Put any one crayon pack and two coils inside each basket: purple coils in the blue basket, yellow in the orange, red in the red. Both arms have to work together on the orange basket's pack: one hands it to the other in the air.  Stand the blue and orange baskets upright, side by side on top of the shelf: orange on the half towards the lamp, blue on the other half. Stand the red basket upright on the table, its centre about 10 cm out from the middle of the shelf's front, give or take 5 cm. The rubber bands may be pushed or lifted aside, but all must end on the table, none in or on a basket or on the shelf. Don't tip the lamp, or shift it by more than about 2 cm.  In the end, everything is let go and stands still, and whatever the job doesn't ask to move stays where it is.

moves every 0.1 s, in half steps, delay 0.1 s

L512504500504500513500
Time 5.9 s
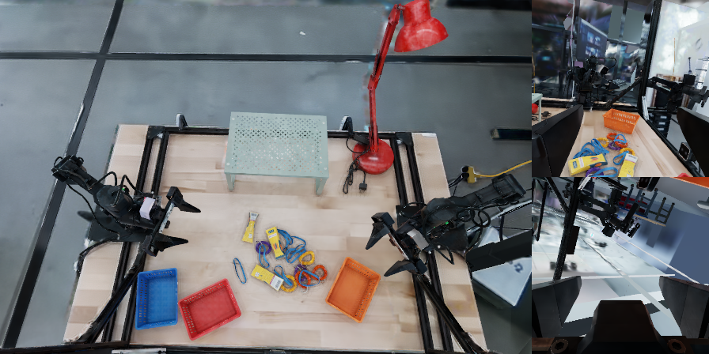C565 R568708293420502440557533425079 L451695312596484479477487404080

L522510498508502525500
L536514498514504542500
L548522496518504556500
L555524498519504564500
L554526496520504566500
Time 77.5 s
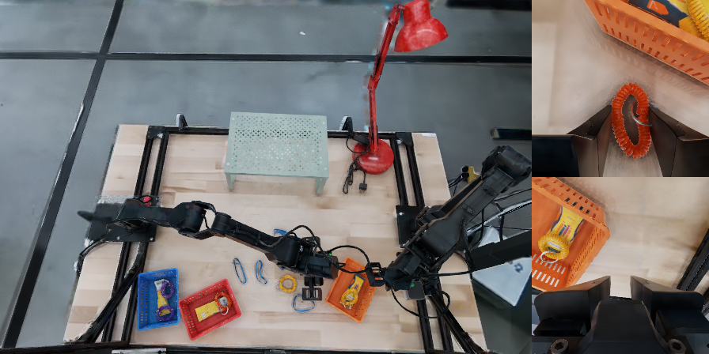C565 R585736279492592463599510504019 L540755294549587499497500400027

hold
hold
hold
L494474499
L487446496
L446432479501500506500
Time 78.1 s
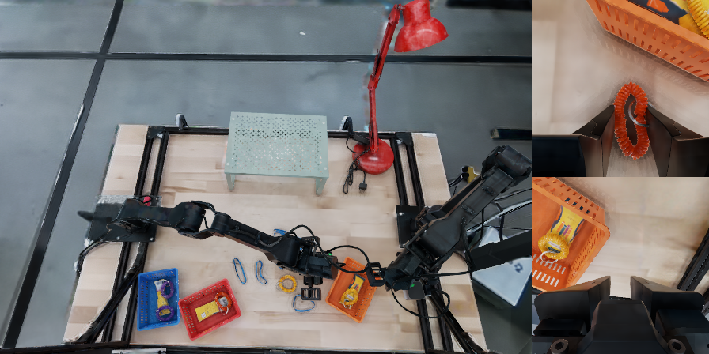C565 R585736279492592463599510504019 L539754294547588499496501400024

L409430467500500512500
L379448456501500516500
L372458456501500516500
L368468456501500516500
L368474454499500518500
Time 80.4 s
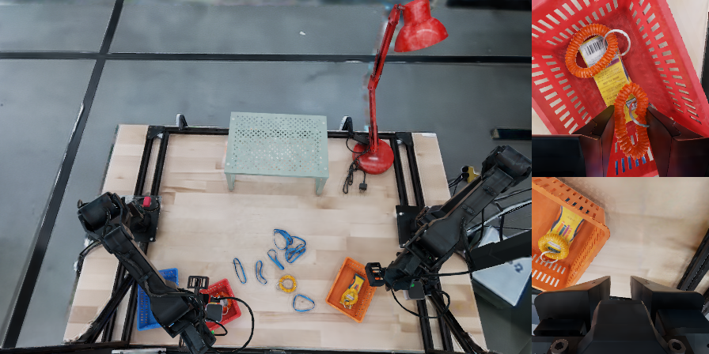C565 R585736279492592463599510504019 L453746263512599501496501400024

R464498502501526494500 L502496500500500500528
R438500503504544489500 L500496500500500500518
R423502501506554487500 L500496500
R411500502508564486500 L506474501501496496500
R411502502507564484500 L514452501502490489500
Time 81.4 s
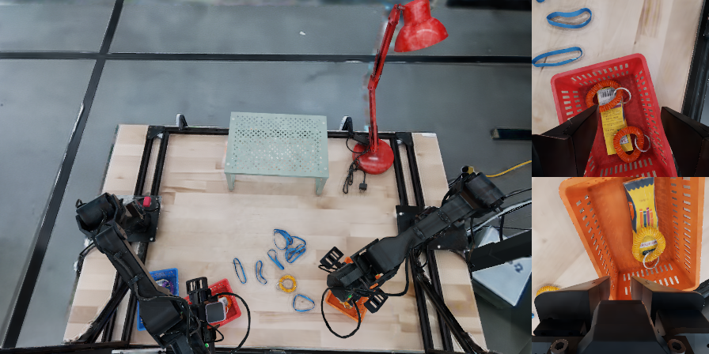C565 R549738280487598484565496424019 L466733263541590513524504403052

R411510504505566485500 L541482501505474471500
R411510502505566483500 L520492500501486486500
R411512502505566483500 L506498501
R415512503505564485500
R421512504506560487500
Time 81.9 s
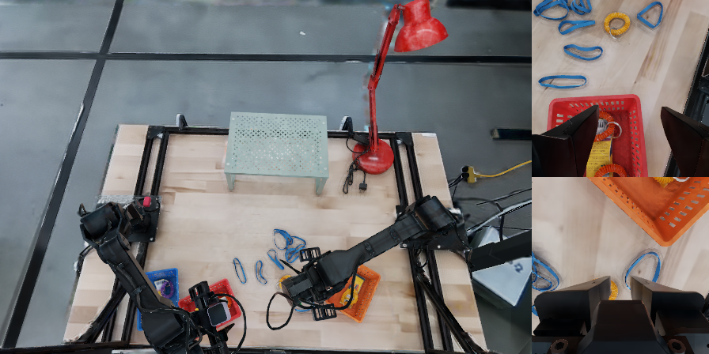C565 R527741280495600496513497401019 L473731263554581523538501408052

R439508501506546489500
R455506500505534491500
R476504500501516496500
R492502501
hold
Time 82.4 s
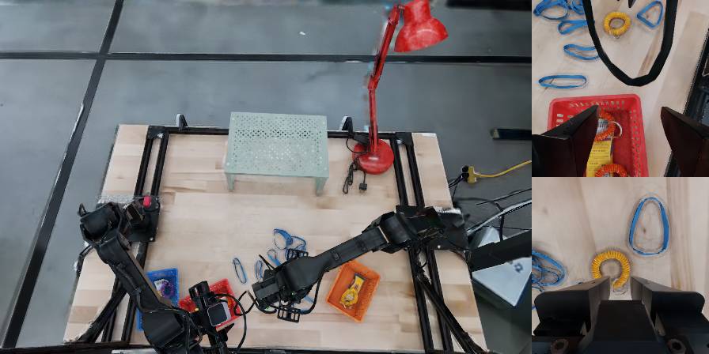C565 R515743281502600501482502402019 L473731263554581523538501408052

hold
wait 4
R497520496
R495538493
R495550493
R495552495500502500500
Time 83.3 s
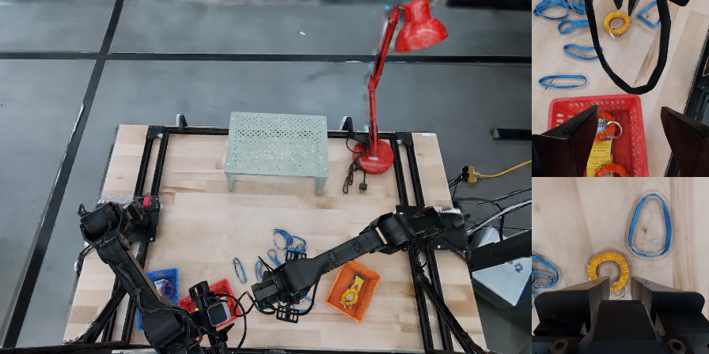C565 R515748280502600501483502402019 L473731263554581523538501407052

R498542498
R498532500
R500516500
R500506502
R502504502
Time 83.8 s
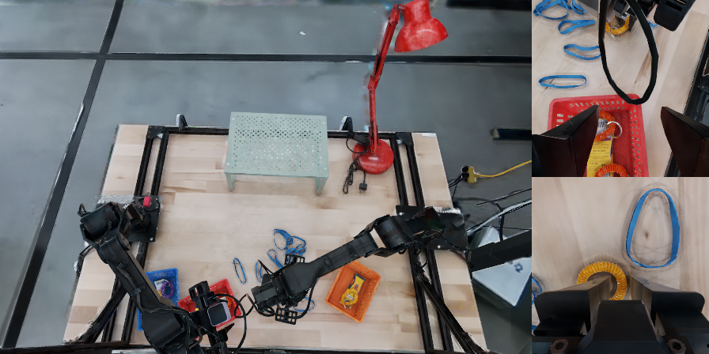C565 R514755280501600501482501402019 L473731263554581523538501407052

R500504502
hold
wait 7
R500502500500500500480
R500502500500500500480
R500502502500500500490
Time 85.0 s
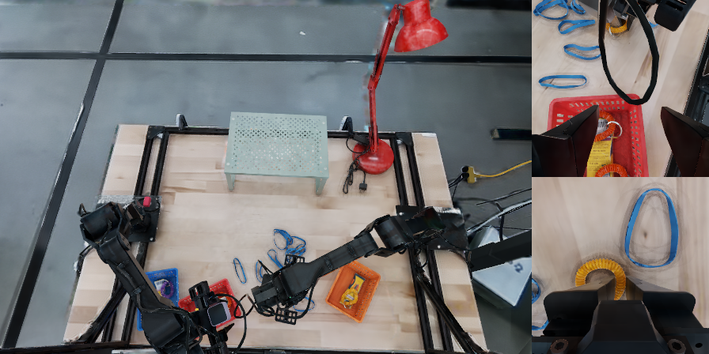C565 R514755279501600501482501402006 L473731263554581523538501407052

R502502502
hold
R502504502
R502476502
R504450501
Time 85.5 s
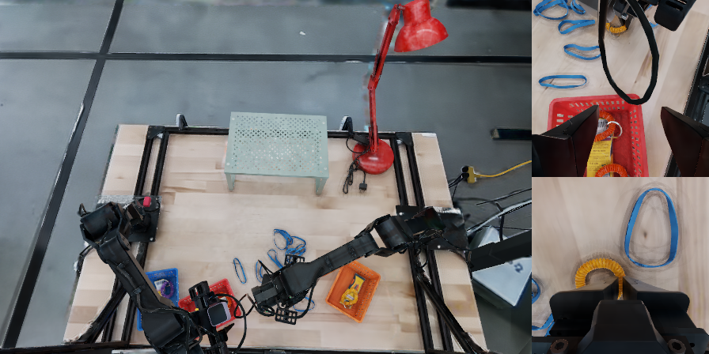C565 R514755279501600500482501402003 L473731263554581523538501407052

R512440500
R520442498
R514466500
R504486501
hold
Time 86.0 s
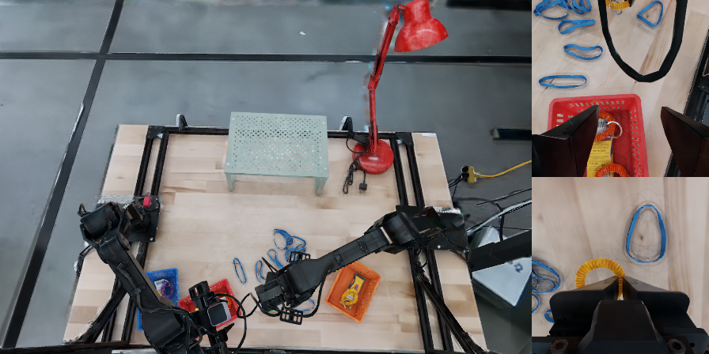C565 R517745280502600501482501402003 L473731263554581523538501407052

hold
hold
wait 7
L490506488501496516478
L479514475501494530478
L463520462500488549487
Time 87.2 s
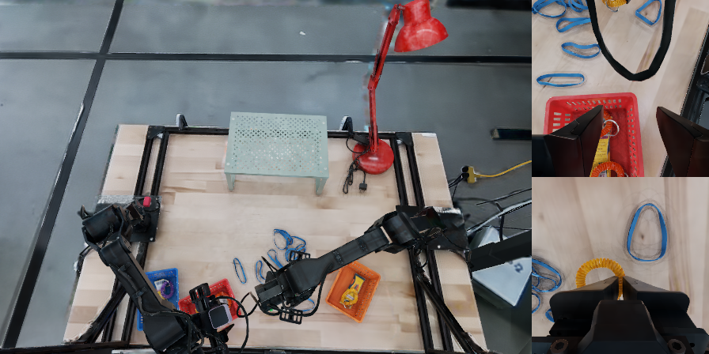C565 R517744280502600501482501402003 L472731261549584524539504408038

L453526453503486560500
L462518458501488551500
L468514471501490538500
L487508484499494518500
L495500497499498506500
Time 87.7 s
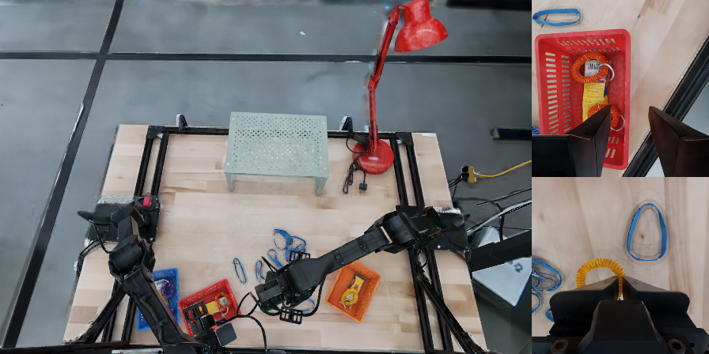C565 R517744280502600501482501402003 L463736253510595529544522413031

hold
hold
hold
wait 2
L501526508
L503554518
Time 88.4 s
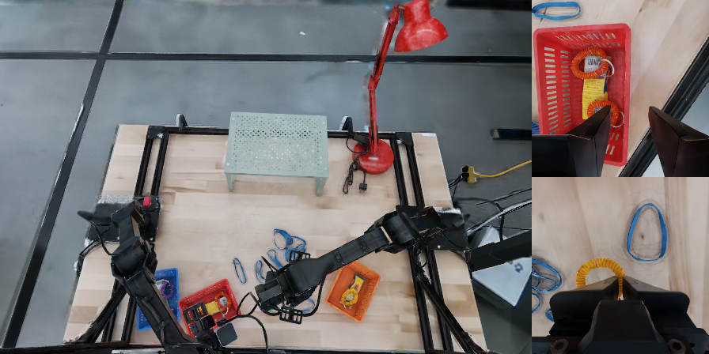C565 R517744280502600501482501402003 L463737253509595528544522413031

L505560519
L506548513
L503522506
L500508502
hold
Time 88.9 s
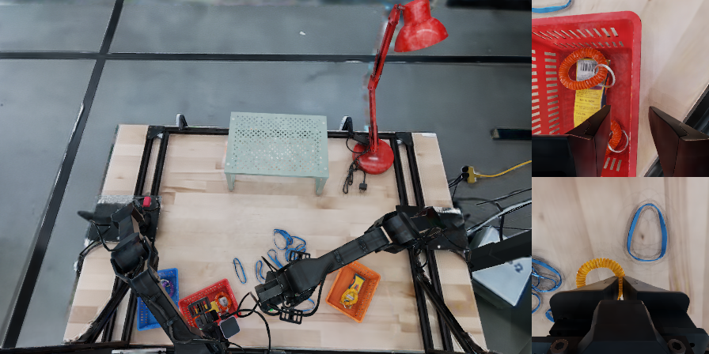C565 R517744280502600501482501402003 L464747256509596528544522413031

hold
hold
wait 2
L500500500502500500469
L500500500502500500469
L500500500500500500482
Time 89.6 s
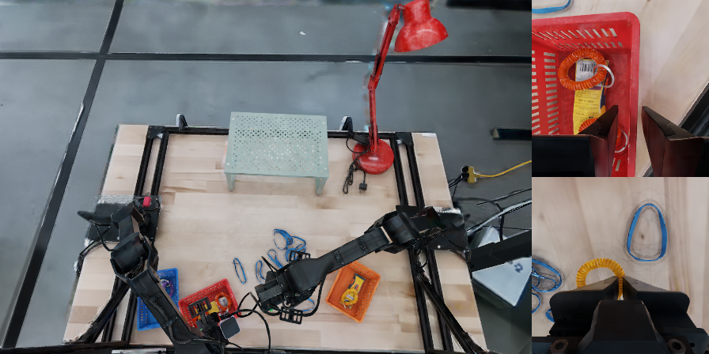C565 R517744280502600501482501402003 L464747256509595528544522413011

hold
hold
hold
R527496501 L503474504
R553490501 L505448507
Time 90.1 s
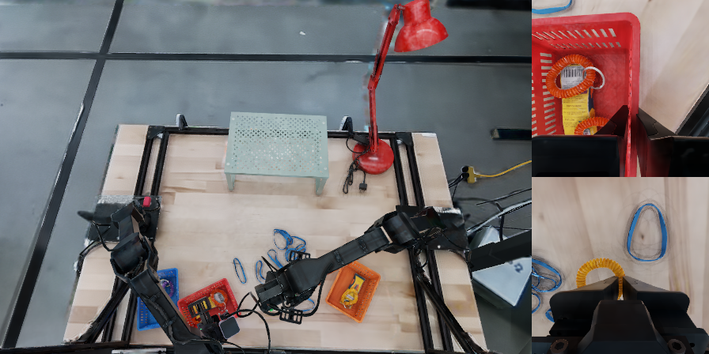C565 R518744280502600501482501402003 L464747256509595529544522413003

R590484502 L526438544500504500498
R612480502 L546442579500508500499
R629482504500500498497 L564470609502510500498
R631486505 L569490614502512498498
R633496505 L570502618502512500498
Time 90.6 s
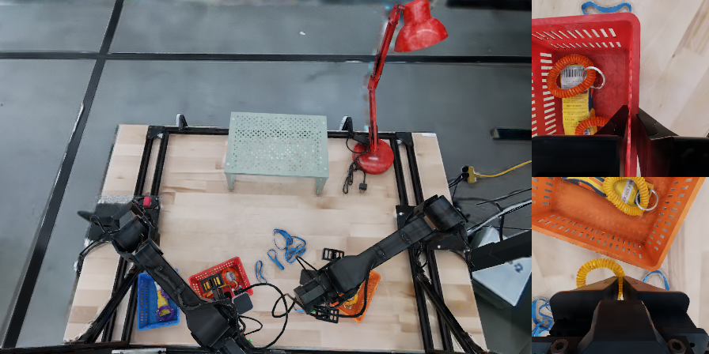C565 R542739281502600501482502402003 L474736273509595528539523411003

R633506507 L572502617500512500498
R594534504 L571500615500512500498
R555558502 L571498615502512498498
R520556500 L569498616502512498498
R506542501 L570498618502512498498
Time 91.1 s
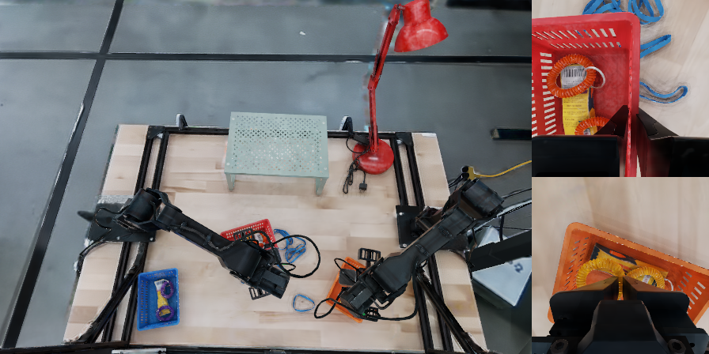C565 R566745282501600502482502402003 L492736302512596527530522407003

R498520500 L571500615500512500498
R500508500 L571502615500512500498
L554528586500508500498
L536554557502506500498
L516556522
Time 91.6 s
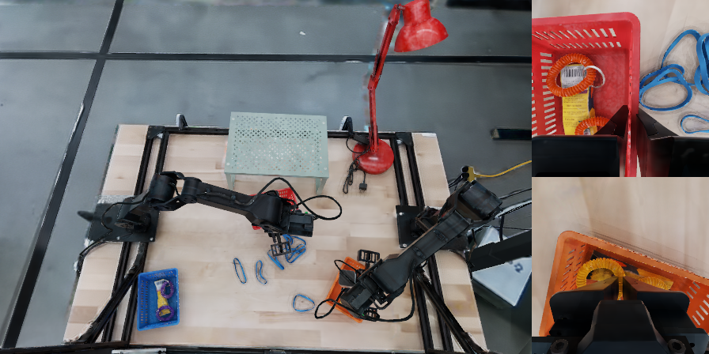C565 R566749282501600501482502402003 L507740327514596525522522405003

L506546509
L502522500
L500506498
hold
hold
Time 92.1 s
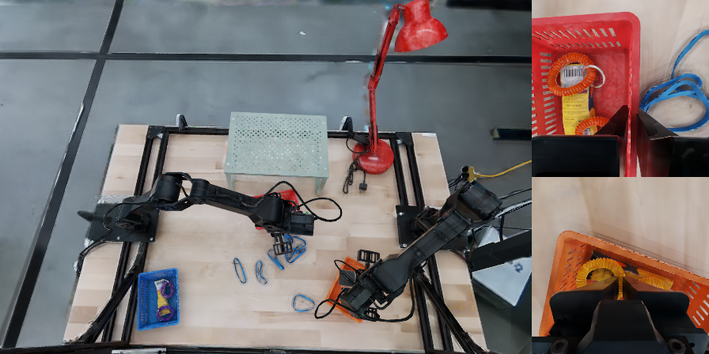C565 R566749282501600501482502402003 L508747329515596525521522405003

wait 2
R500496500502500498517 L498500498498500500522
R500496500502500498517 L498500498498500500522
R504474499502490500513 L498496500500500500517
R508454499504480501500 L500494500
R510448488507456505500 L494472491500502500500
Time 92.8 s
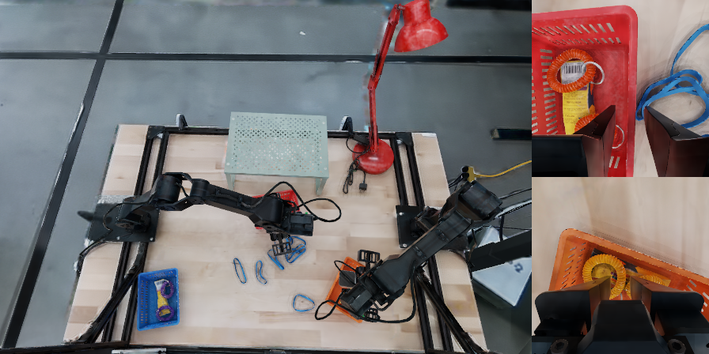C565 R566746281502600502485503401019 L508747329514596525520522405023

R518458487511438506500 L487450484
R520470484511428506500 L450454456495528507500
R520478484513426506500 L415470432492554514500
R519486482513426506500 L394488419489570520500
R521490482513426506500 L390494418489572520500
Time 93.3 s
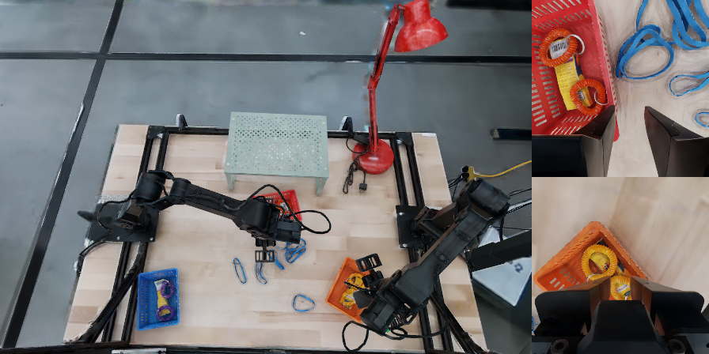C565 R571738277494599510540512409019 L496739319512598518495518402024

R519492482511430506500 L388498418489572520500
R518496485511434506500 L388498416489572520500
R514498487509446505500 L388496418489572520500
R510498490509458503500 L388496418489572520500
R505498495504480501500 L388496418487572521500
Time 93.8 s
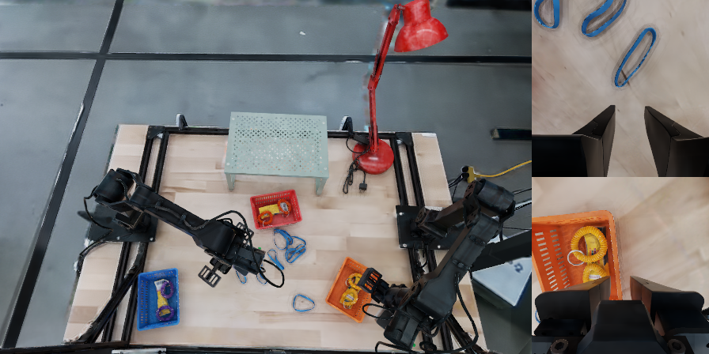C565 R575736274484598513581520445019 L468738298500600504437503422024

R502500500500494502500 L388496418487572521500
L391496422489568518500
L393496423489568518500
L419496441490552514500
L440496458494538511500
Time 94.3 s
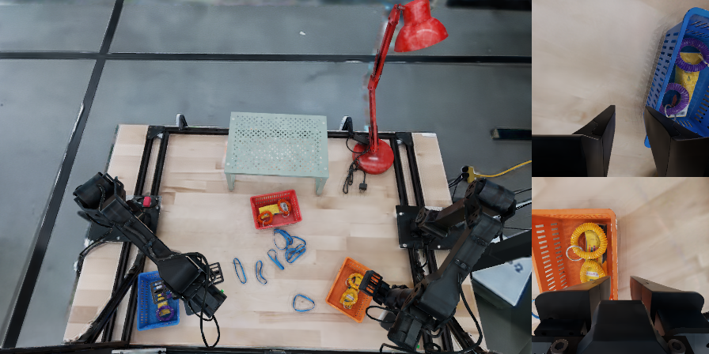C565 R575736273483598513584521450019 L441736279482598499406483472024

L472498481497518505500
L493498493498506500500
hold
hold
hold
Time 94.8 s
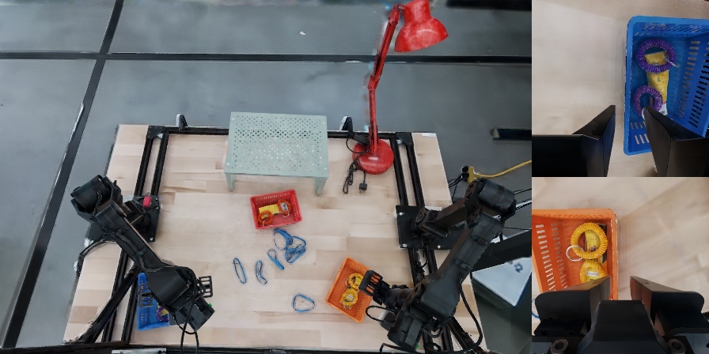C565 R575736273483598513584521449019 L435736275479598499404479484024

R496526501500500500519 L495526497500500500507
R491554504500498500519 L493552493500500500507
R489560506502498500511 L489558494
R491548504 L489548496
R494524501 L495526497
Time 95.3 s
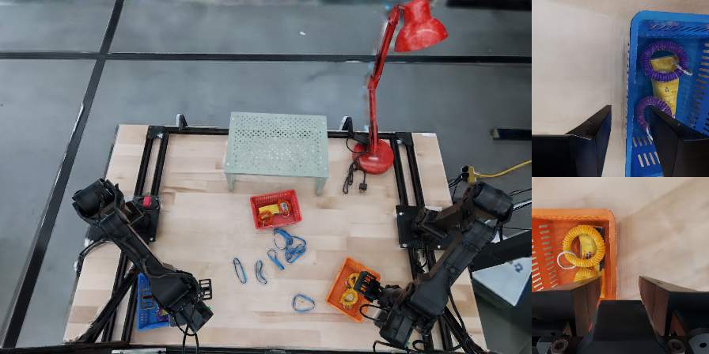C565 R574745274483598513584521450037 L434745275479598499404479484030

R498508500 L498508498
hold
hold
hold
hold
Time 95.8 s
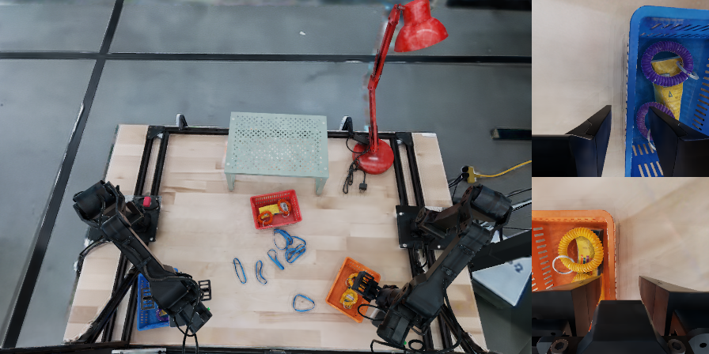C565 R574747275483598513584521450037 L433747274479598499404479484030

hold
R500500500500500500462 L500500500500500500470
R500500500500500498462 L500500500500500500470
R500500500500500500475 L500500500500500500482
R500500498498500500495
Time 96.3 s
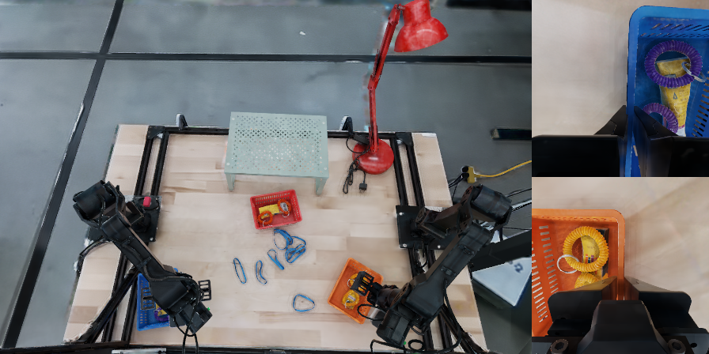C565 R574747275483598513584521450004 L433747274479598499404479484003

hold
hold
hold
R497476507 L503478506500496500499
R496454513 L504456509500492500499
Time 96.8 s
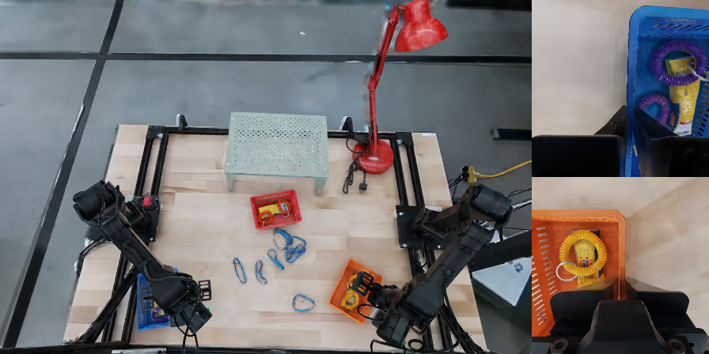C565 R573747274483598512584521450003 L433747274479598499404479484003

R486432545500494500498 L515438540500470500499
R477426577502488500498 L522432569500450500499
R470422597502486500498 L529434586500436500499
R469426603500484502498 L530438588500434502499
R468426605498484502498 L530440590500434502499
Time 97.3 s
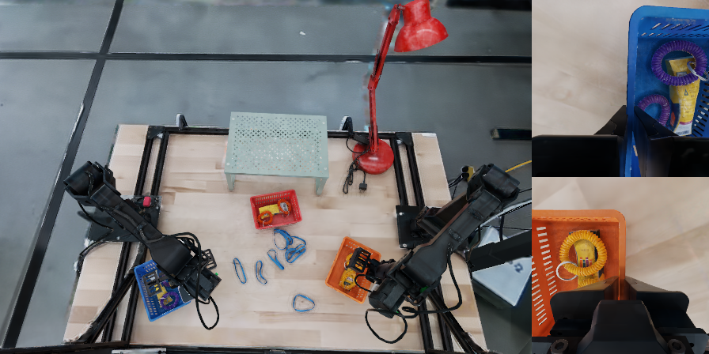C565 R569730290483598511587520456003 L439731288481598492416480450003

R468426607500484500498 L531438592500434500499
R466428608502484500498 L532438590500434500499
R467430610500484500498 L534440589500434500499
R465438614500484502498 L532446590500434500499
R466442616500484502498 L530450588500434500499
